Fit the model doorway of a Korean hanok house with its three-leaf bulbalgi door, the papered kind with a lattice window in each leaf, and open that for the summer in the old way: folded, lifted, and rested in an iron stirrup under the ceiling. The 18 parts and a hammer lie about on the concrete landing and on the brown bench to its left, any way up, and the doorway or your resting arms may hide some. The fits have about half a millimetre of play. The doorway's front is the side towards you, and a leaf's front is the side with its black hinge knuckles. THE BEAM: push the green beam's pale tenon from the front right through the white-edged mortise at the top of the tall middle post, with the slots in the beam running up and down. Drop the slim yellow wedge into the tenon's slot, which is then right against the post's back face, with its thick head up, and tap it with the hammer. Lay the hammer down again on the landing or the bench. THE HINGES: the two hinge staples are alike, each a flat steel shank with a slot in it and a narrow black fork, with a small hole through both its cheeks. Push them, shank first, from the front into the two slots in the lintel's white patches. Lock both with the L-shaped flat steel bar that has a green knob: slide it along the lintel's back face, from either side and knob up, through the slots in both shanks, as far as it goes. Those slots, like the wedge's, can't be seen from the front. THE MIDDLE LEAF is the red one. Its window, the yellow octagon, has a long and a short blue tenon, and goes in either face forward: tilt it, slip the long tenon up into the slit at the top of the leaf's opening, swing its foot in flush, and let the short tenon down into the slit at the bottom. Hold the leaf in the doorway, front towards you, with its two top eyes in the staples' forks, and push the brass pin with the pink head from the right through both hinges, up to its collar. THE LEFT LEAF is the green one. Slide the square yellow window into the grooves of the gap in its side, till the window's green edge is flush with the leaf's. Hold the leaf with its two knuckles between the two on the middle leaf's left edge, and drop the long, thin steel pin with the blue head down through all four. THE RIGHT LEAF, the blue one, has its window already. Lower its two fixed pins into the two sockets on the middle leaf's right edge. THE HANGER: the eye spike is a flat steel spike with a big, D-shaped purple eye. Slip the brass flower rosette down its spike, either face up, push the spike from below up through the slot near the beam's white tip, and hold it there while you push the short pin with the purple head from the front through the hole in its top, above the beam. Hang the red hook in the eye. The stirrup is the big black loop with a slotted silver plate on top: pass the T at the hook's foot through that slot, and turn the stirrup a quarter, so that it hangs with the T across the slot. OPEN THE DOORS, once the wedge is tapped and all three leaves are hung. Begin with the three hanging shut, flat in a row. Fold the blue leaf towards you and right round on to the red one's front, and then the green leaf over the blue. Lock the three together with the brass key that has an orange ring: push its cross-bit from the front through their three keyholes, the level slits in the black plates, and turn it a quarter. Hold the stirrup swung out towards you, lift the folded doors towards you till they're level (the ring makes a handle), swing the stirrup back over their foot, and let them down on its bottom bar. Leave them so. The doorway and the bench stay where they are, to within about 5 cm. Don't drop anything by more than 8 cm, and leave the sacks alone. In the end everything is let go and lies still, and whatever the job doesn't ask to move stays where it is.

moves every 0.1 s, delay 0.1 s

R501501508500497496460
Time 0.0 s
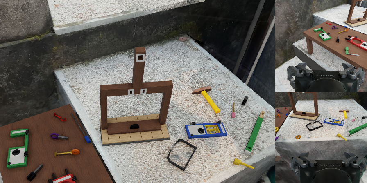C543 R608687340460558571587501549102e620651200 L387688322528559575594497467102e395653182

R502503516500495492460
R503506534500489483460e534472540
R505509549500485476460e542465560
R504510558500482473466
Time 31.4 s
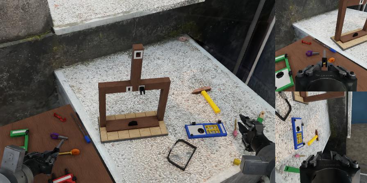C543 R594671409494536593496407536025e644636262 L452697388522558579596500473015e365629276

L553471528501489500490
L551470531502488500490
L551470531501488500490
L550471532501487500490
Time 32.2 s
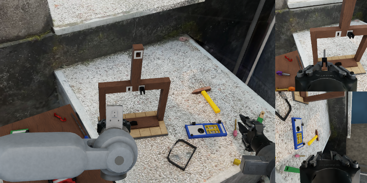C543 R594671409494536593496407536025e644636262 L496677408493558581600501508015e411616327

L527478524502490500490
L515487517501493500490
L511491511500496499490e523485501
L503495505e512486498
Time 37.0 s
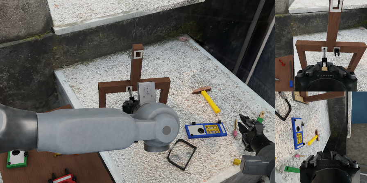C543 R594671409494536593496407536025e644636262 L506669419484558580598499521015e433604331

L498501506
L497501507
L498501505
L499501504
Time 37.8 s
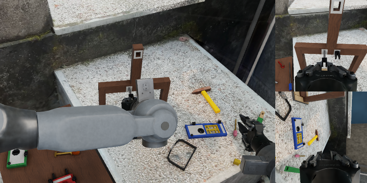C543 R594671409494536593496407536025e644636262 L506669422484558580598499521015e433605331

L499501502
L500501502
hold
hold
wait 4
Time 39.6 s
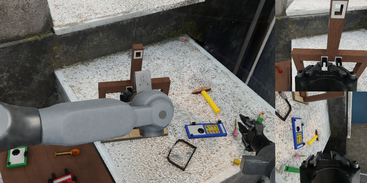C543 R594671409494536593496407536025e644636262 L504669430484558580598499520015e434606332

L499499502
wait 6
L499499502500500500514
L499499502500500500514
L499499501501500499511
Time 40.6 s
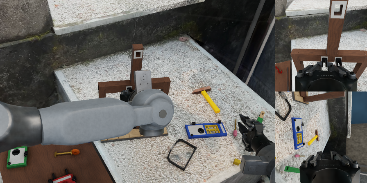C543 R594671409494536593496407536025e644636262 L504669430484558580598499520020e434606332

hold
hold
hold
hold
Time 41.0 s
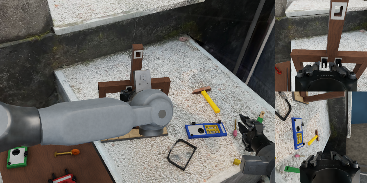C543 R594671409494536593496407536025e644636262 L504669430484557581598498520027e434606332

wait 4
L502495493
L503490487
L506484479500500501500
L506481474
L499491473499506508500
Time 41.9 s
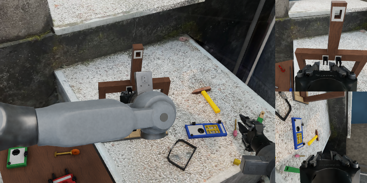C543 R594671409494536593496407536025e644636262 L504665424483557580598499521027e432603330

L489501475498510514500
L473515468496515523500
L465521462495520529500
L460527456490522528500
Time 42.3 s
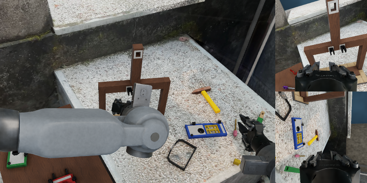C543 R594671409494536593496407536025e644636262 L496667413483555582597525504027e425597326

L460529453486523524500e464473469
L458526455484520517500e460474463
L456526454481516512500
L457526456480510505500
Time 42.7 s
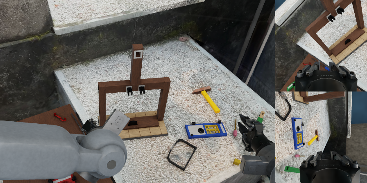C543 R594671409494536593496407536025e644636262 L478678395489566574581550468027e409589314

L459524458481506501500e465492463
L462523461483503498500e479480462
L462520464484500497500
L460522463483498495500
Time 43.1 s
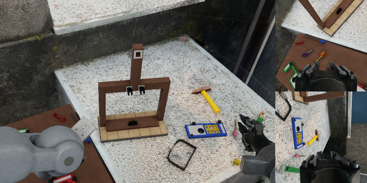C543 R594671409494536593496407536025e644636262 L462689378494584553577538448027e396583299

L457522462482495494500e516460464
L454523461482493494500e521465472
L453521464483491494500
L460519469485491495500
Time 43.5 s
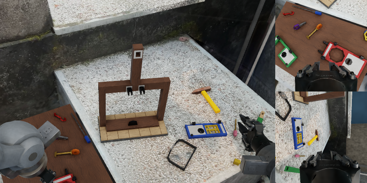C543 R594671409494536593496407536025e644636262 L445700361500596528582515446027e400570286

L468515476488492496500e516488498
L478508486493494498500e518488501
L484504493496496499500
L494501498
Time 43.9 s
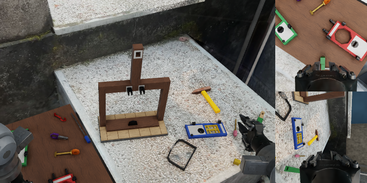C543 R594671409494536593496407536025e644636262 L434706352504599512588503452027e404566285

L497500501e507496501
Le508495501
L498498502
L499498502
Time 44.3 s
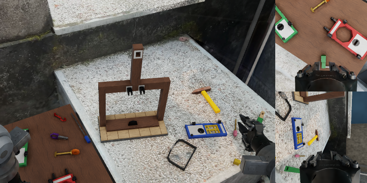C543 R594671409494536593496407536025e644636262 L433706351504599511588501453027e406566285

L499498502
L499499502
L499499502
L499499501
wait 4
L500507503
L501516506
L502520505e521499522
L502517504e527496521
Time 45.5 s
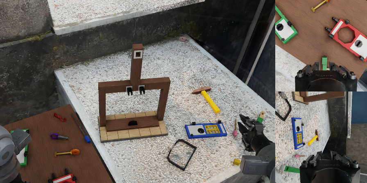C543 R594671409494536593496407536025e644636262 L433710353504599511588502453027e407567288

L499515502
L500514500
L500510501e517499511
L500506501e520496510
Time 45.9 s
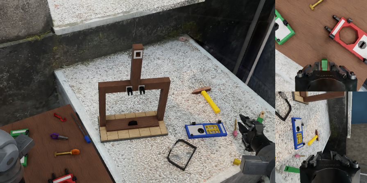C543 R594671409494536593496407536025e644636262 L434716353504599511588502453027e414567294

L498503500
hold
L501500500500500500474
L501500500500500500474
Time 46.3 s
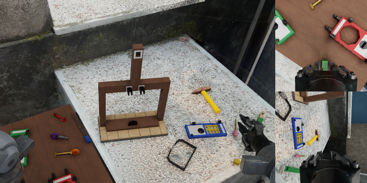C543 R594671409494536593496407536025e644636262 L433717354504599512588502453022e418566296

L501500500500500499484
L501501500500500499486
L500501500500500500486
L500500501500500500486
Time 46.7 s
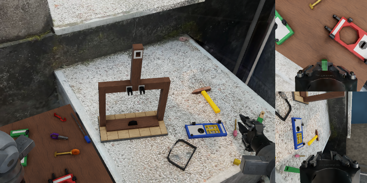C543 R594671409494536593496407536025e644636262 L434717354504599511588501453015e418566296

hold
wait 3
L500491500
L500482500
L500469502503501501490
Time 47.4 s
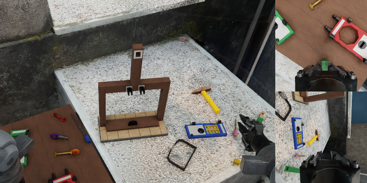C543 R594671409494536593496407536025e644636262 L434715353505599511588501453015e418564294

L499462501504501502490e515478469
L500449499511503506490e520470449
L499439499517505509490
L502434497520506510490
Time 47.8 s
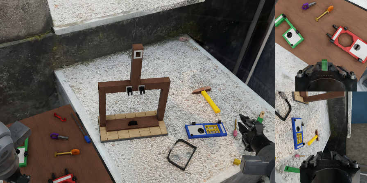C543 R594671409494536593496407536025e644636262 L433696355499597524587512452015e423556277

L501434497521505512490
L502435497523506515490
L502435498525507518490e506503422
L506445501525508518490e494508440
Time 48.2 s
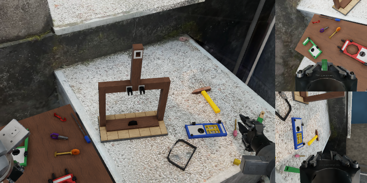C543 R594671409494536593496407536025e644636262 L432667357485582556577545455015e430549246

L511454507524510517490
L516465519523509511490
L520471528523507504490e477502517
L525484541520504495490e463501551
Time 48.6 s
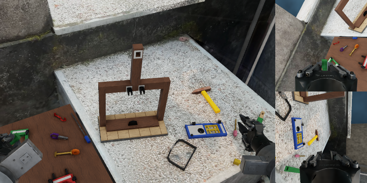C543 R594671409494536593496407536025e644636262 L437646364480551584562573470015e429551234

L533495550518503487490
L533499557514499484490
L532501558510497483490e486512583
L533497561511496483490e487521583
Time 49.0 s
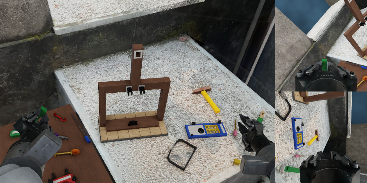C543 R594671409494536593496407536025e644636262 L450644385489533594575565486015e423552261

L533498561512494482490
L534498561513493482490
L534498562514493481490e507539575
L532498561513494479490e499547569
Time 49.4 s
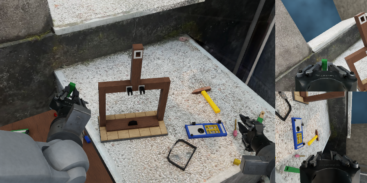C543 R594671409494536593496407536025e644636262 L465643409487519597590544503015e425562292

L530499560512495477490
L526498552511495481490
L522502544509496485490e503545541
L514512530505496487490e494546534
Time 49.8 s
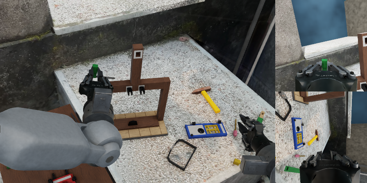C543 R594671409494536593496407536025e644636262 L478644431485508599598515514015e429579315

L504524518501495488490
L502520509500496492490
L502514504500497495490e495524512
L501506502500499497490e492517507
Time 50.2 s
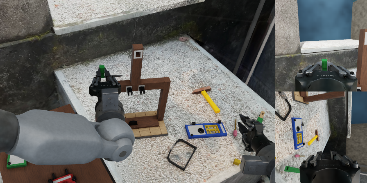C543 R594671409494536593496407536025e644636262 L481651438481509598598502519015e429592324

L499504501
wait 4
L500501500
L500503499
L500505499
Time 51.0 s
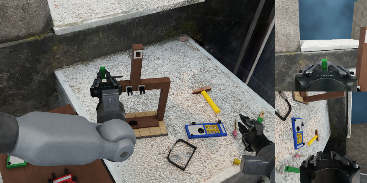C543 R594671409494536593496407536025e644636262 L481653438480509598598500520015e427596326

L500506499e492513504
L500506499500500501490e491516505
L499507498
L500506498
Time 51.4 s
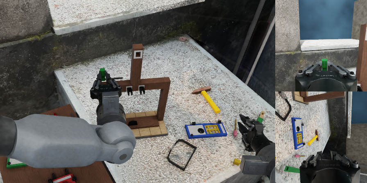C543 R594671409494536593496407536025e644636262 L481655438480509598598500520015e425600327

L500505499
L501506499500501501490e495510503
L500507498e494512503
L499509498
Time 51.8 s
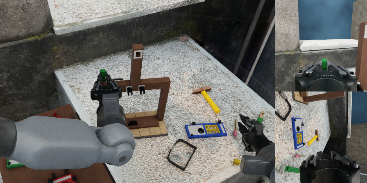C543 R594671409494536593496407536025e644636262 L481656438481508598598501519015e424602328

L501506498
L502504497
L502505496
L503506496e496509502
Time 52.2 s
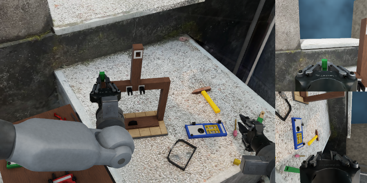C543 R594671409494536593496407536025e644636262 L481658437481509598598500519015e423604328

L502505497e496510502
L501504496
L501500495
L502501494
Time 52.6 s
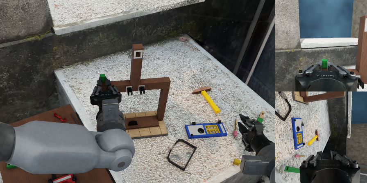C543 R594671409494536593496407536025e644636262 L481659436481509598598501519015e422606329

L500500500
L500500500
hold
hold
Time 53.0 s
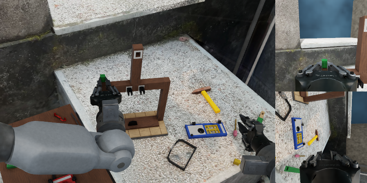C543 R594671409494536593496407536025e644636262 L481659436481509598598501519015e422606329

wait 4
L502500500500499500490
L504501500
L505501500
L505501500500499500490
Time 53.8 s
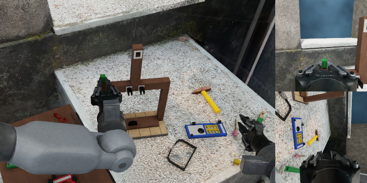C543 R594671409494536593496407536025e644636262 L482659435480509598598501520015e423606329

L506502500
L506502501e503507503
L506502501e501508503
L507501501
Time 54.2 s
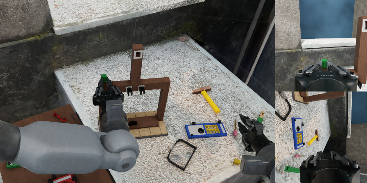C543 R594671409494536593496407536025e644636262 L483659436479508597598501521015e424607330

L507501501
L508501501
L508501501
L508501501
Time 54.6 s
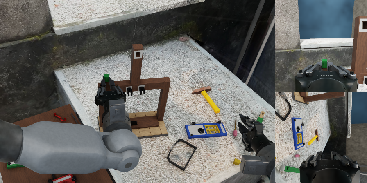C543 R594671409494536593496407536025e644636262 L485659436479508597598501521015e425608331

L507501501
L508501501
L506501501
L505501500
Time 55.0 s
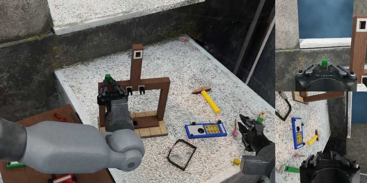C543 R594671409494536593496407536025e644636262 L486659436478509597598501522015e427608331

L500500500
hold
hold
hold
hold
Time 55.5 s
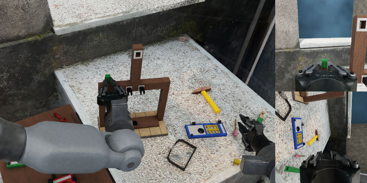C543 R594671409494536593496407536025e644636262 L486659436479509597598501521016e427608331

L503500501
L505500501
L506500501
L504500501
L503500501
L502500500
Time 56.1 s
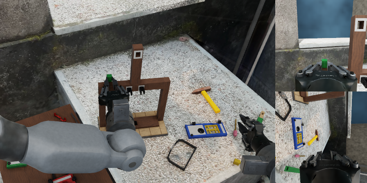C543 R594671409494536593496407536025e644636262 L487659436479509597598501521015e428608331

L502500500
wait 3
L504500501
L506500501
L511500503
L515500504
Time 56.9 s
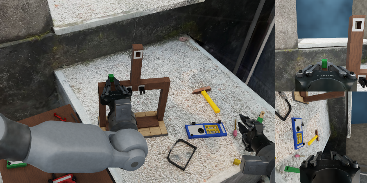C543 R594671409494536593496407536025e644636262 L489659437479509597598501521015e429609332

L516500504
L515500504
L511500503e508509504
L507500502e504509503
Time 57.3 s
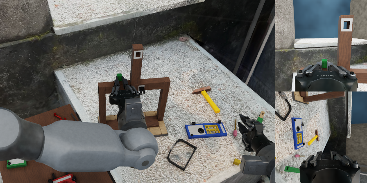C543 R594671409494536593496407536025e644636262 L495659438479509597598501521015e434610333

L503500501
hold
hold
hold
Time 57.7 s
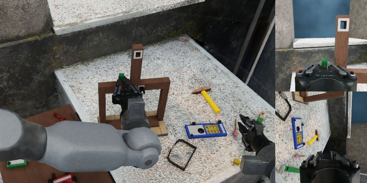C543 R594671409494536593496407536025e644636262 L497659438479509597598501521015e435612334

L500500500500499500514
L500500500500499500510
L500500500500500500508
L498501500
L498501500
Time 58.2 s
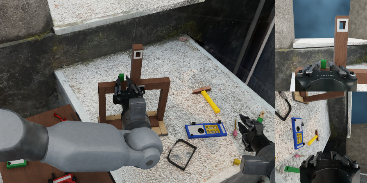C543 R594671409494536593496407536025e644636262 L497659438479509597598501521024e435612334

L498500500
L498500500
L498501500
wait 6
L502499493
L504499486
L497498484
L488499486
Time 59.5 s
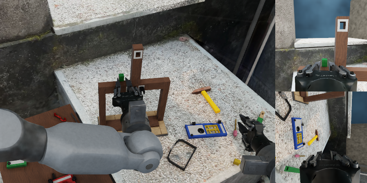C543 R594671409494536593496407536025e644636262 L497659435479509597598501521024e434611333

L481500495
L483501503
L491501510
L497501514
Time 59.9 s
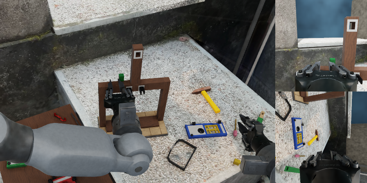C543 R594671409494536593496407536025e644636262 L491659434479509597598501521024e430610332

L505500510
L510500505
L512500502
L507500501
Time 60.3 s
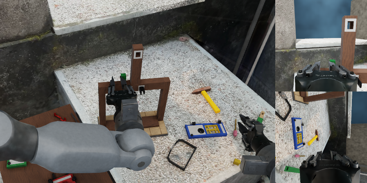C543 R594671409494536593496407536025e644636262 L493659437479508597598501521024e431611333

L503500501
Le500505501
Le499505501
hold
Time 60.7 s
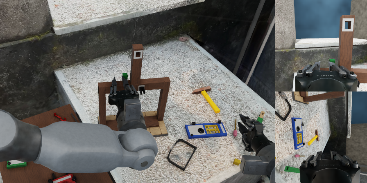C543 R594671409494536593496407536025e644636262 L494659437479509597598501521024e432612333

hold
hold
R496502498500498499490 L497497495
R493503496499497497490 L494496490
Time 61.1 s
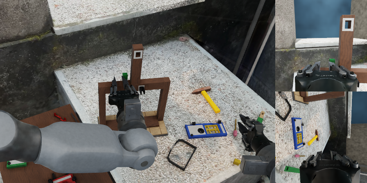C543 R594671409494536593496407535024e644636262 L494659437479509597598501521024e432612333

R484507491497494494492 L497491479
R476508487497490492500 L503488470
R467509483496487489500 L504494470499506503500
R464511480495486487500 L500502474497511506500
